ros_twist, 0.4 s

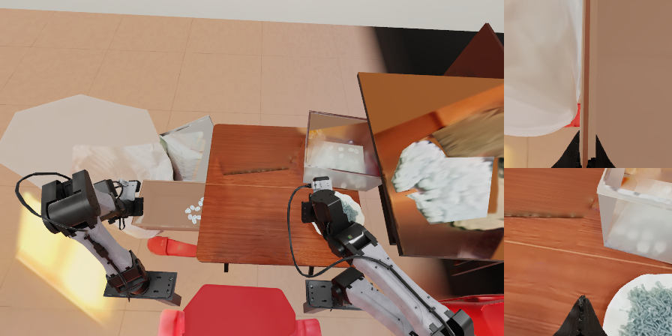R 256 -203 160, 77 13 -62, 17 -99 0, 0. L 294 409 -66, 48 -12 -87, 1 -99 14, 3. Camera -119 -21 953, 51 1 -86, 5 -100 2

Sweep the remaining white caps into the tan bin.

right_twist: {linear: {x: 0.003, y: 0.000, z: 0.005}, angular: {x: 0.00, y: -0.02, z: -0.01}}
right_gripper: {position: 0.080}
left_twist: {linear: {x: -0.068, y: 0.103, z: 0.005}, angular: {x: 0.01, y: 0.00, z: 0.00}}
left_gripper: {position: 0.000}
